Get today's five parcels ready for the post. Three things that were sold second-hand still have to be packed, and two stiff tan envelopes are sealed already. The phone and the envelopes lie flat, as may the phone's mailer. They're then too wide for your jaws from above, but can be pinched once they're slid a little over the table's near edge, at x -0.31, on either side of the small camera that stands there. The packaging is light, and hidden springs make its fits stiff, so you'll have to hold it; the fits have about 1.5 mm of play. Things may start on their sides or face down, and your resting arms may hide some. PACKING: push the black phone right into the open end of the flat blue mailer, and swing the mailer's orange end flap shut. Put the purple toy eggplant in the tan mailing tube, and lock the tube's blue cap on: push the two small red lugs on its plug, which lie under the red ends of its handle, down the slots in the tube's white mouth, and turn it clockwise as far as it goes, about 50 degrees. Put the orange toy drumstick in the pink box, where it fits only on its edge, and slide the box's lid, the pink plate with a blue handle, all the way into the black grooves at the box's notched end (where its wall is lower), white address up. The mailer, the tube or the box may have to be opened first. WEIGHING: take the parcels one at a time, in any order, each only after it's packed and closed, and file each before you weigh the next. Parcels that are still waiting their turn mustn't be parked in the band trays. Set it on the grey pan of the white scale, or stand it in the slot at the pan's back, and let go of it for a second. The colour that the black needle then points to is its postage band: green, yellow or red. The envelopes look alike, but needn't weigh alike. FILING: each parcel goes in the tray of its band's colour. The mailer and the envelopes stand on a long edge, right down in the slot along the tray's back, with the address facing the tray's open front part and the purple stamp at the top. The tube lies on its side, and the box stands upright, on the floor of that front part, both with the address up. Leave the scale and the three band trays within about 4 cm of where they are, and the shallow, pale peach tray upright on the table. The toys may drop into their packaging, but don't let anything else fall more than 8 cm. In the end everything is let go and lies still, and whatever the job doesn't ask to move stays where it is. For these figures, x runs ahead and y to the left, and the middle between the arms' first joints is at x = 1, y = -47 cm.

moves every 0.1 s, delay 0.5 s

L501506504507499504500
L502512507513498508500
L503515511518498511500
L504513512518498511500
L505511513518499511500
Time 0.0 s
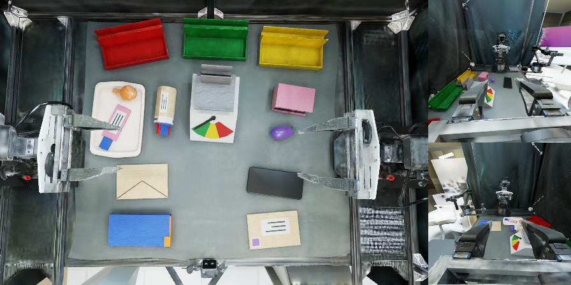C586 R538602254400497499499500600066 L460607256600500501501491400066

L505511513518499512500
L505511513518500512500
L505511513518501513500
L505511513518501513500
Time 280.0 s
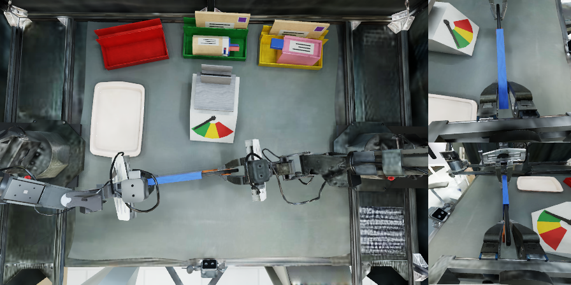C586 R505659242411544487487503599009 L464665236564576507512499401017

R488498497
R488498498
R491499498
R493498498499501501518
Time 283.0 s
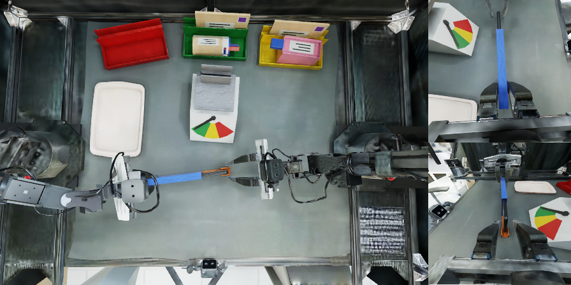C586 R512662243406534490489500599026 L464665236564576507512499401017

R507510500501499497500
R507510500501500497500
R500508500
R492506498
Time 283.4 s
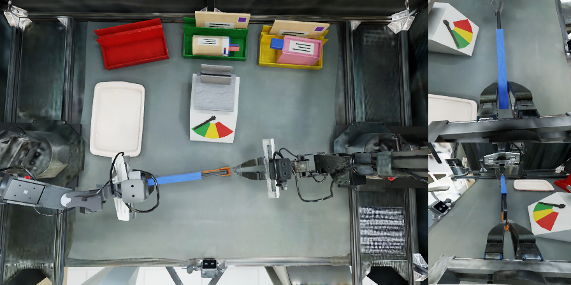C586 R516663243406533490490500599000 L464665236564576507512499401017

R486503497
R483502497
R478501497
R474500496
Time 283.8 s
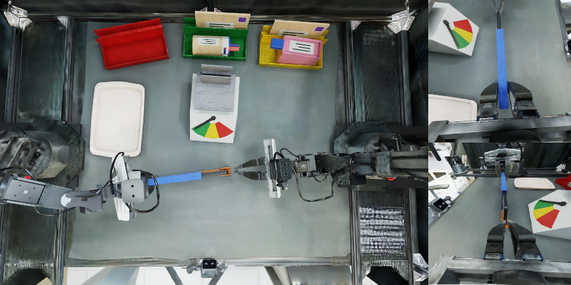C586 R517665243407535490489500599000 L464665236564576507512499401017

R471499496
R468498496
R467497496
R468497496
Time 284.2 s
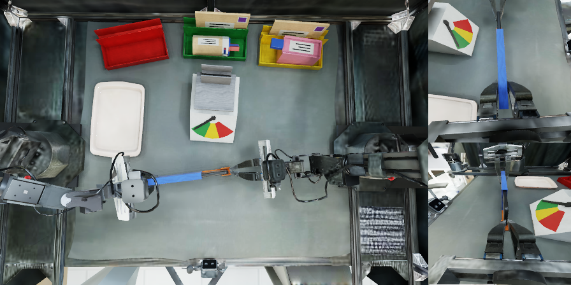C586 R513666243407536490489500599000 L464665236564576507512499401017

R473495497
R477496497
R484495498
R490495499
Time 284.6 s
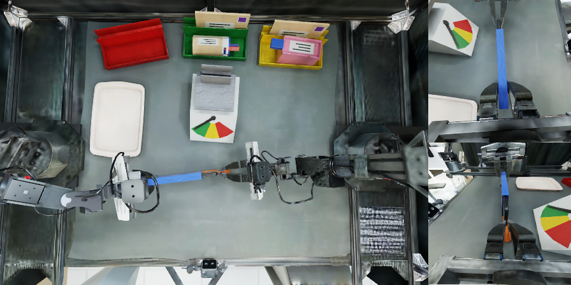C586 R505667242408537490489500599000 L464665236564576507512500401017

R495495501500499502514
R497495504500500502507
R498495505500500502505
R500496507
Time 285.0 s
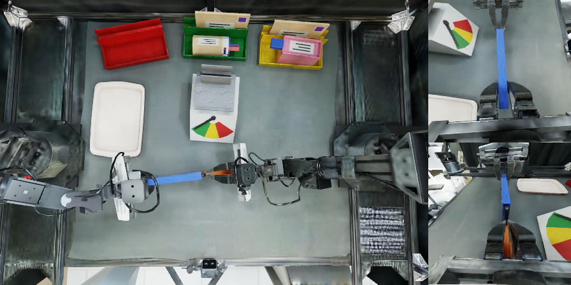C586 R497668241408537490489500599000 L464665236564576507512500401017

R495495507
R492495506
R489497504
R486495501
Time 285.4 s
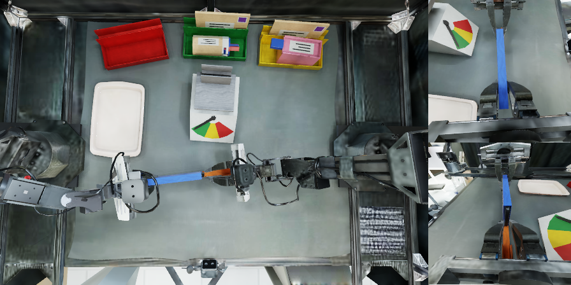C586 R496667240408536489488499599007 L464665236564576507512500401017

R488495503
R491494503
R508492505
R519491506
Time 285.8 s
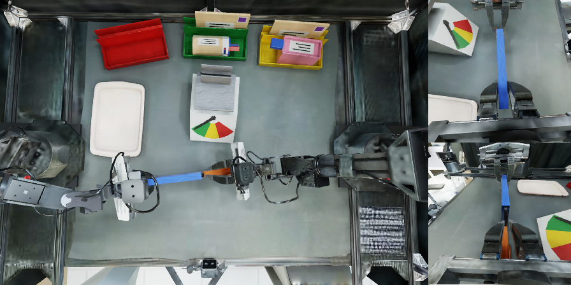C586 R496667241408536489487499599007 L464665236564576507512500401017

R519490505
R517490504500501496506
R518492503501501491506
R513493502501501493500
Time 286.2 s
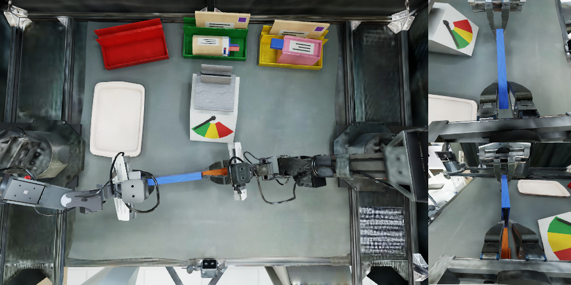C586 R495668241408537489487499599007 L464665236564576507512500401017

R509496502501501490508
R507497501502501486508
R506496499502500482511
R503494497502500482508
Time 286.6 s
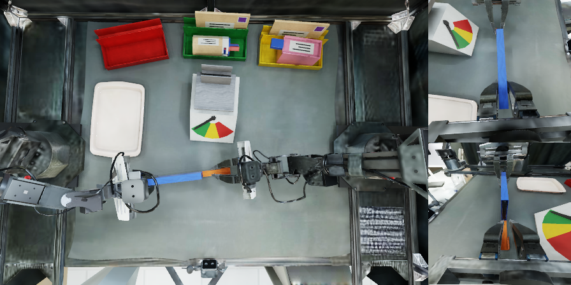C586 R502667242409540489488499599011 L464665236564576507512500401017

R503494497502500482511
R503494497501500482508
R502492497500501482510
R502492498500502482507
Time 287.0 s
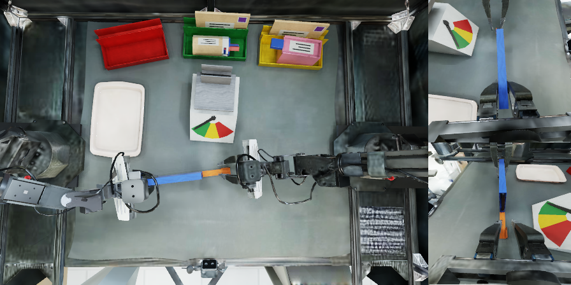C586 R507668244417555492489498599021 L464665236564576507512500401017

R502492500503501482505
R501492500504499482500
R501494498502499482500
R502496498501500481500
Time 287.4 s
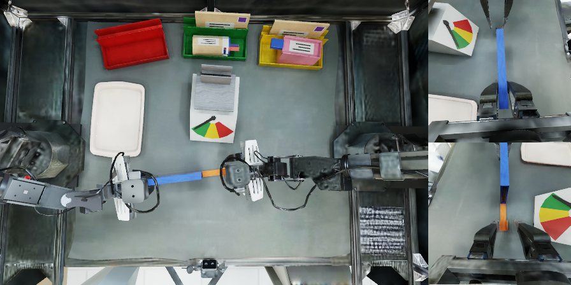C586 R510669243434574493488499599035 L464665236564576507512500401017

R499495498501500488500
R498495498500500495500
R495494498
R495495498
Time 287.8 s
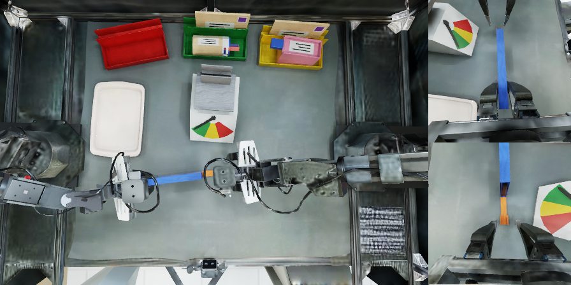C586 R512669243453588496490499599041 L464665236564576507512500401017

R495495498
R495495498
R496495499
R498498499
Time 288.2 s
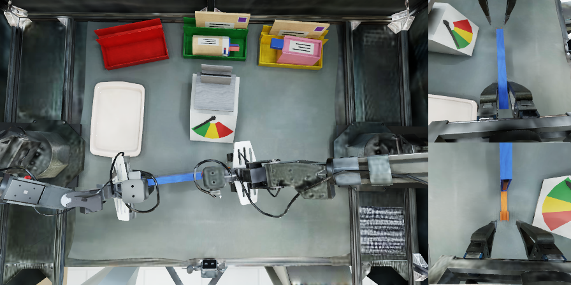C586 R514669243467594497489499599041 L464665236564576507512500401017

R499498500
hold
hold
R498505498
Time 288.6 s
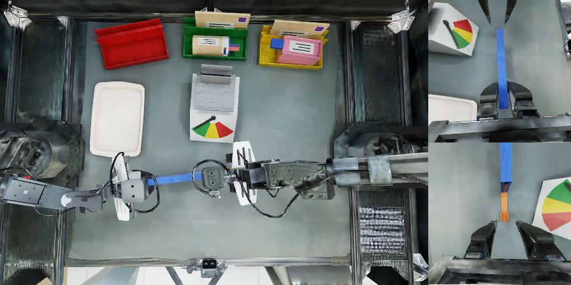C586 R513668243466594497489499599041 L464665236564576507512500401017

R497513497
R497517497
R498518497
R500517499
R501514499
R503510500
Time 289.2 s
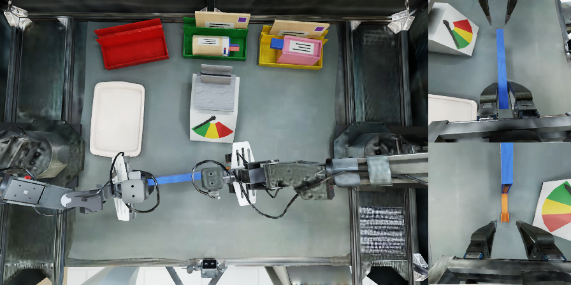C586 R512669242466594497489499599041 L464665236564576507512500401017

R503507501
R504506501499500499477
R504505501499500499477
R505505502500501499488
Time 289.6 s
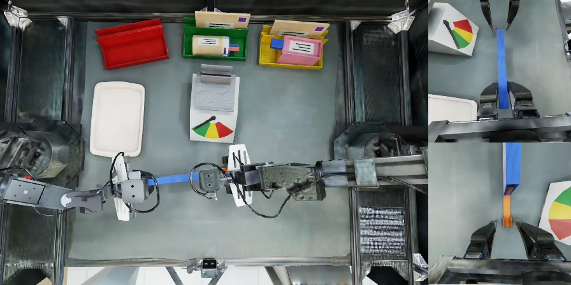C586 R511673241465594497488499599041 L464665236564576507512500401017

R505506502
R505505501
R505504501
R500493501500500501506
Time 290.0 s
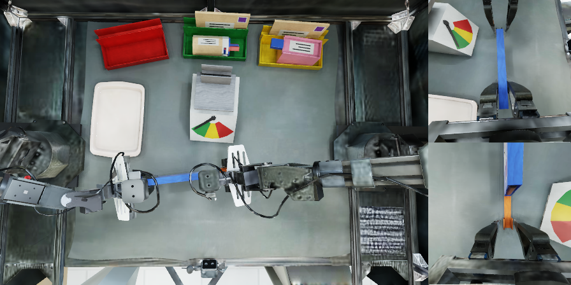C586 R510674241465593496488500599027 L464665236564576507512500401017

R495480500499500503500
R488472499499500505500
R480464498499500507500
R469462498499500510500
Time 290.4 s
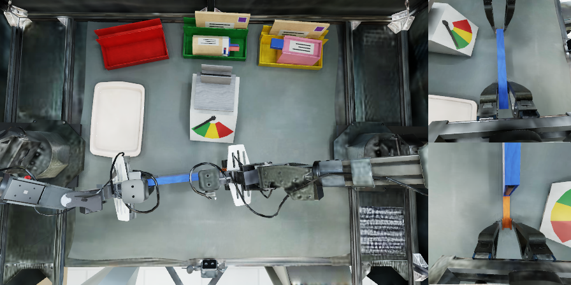C586 R510674241464593496489500599023 L464665236564576507511500401017

R459459497499500513500
R457464496499500513500
R459471496499500512500
R469481497499500508500
R475489498499500506500
